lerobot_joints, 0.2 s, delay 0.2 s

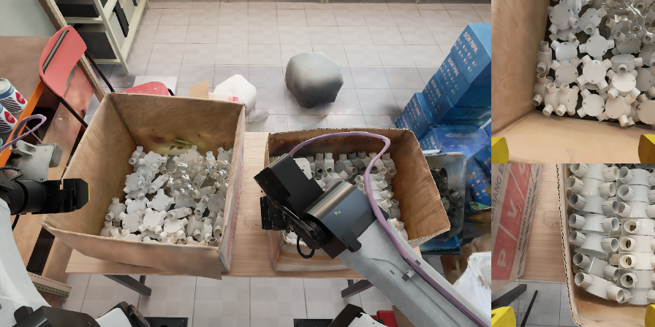R joints 41 69 71 -70 18 33, 225 -100 439, 48 1 -88, 8 -100 3, 70. L joints 40 76 76 -68 19 33, 253 374 442, 49 -2 -87, 5 -100 5, 70. Camera -15 -10 993, 53 0 -85, 1 -100 0
{"right_j1.pos": 41.5, "right_j2.pos": 68.6, "right_j3.pos": 71.1, "right_j4.pos": -69.8, "right_j5.pos": 18.1, "right_j6.pos": 32.8, "right_grip.pos": 74, "left_j1.pos": 40.2, "left_j2.pos": 75.6, "left_j3.pos": 76.0, "left_j4.pos": -68.0, "left_j5.pos": 19.2, "left_j6.pos": 33.1, "left_grip.pos": 74}

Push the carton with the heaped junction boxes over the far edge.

{"right_j1.pos": 66.7, "right_j2.pos": 90.5, "right_j3.pos": 73.7, "right_j4.pos": -63.3, "right_j5.pos": 35.3, "right_j6.pos": 71.3, "right_grip.pos": 58, "left_j1.pos": 54.9, "left_j2.pos": 86.6, "left_j3.pos": 70.8, "left_j4.pos": -54.3, "left_j5.pos": 31.3, "left_j6.pos": 53.3, "left_grip.pos": 58}
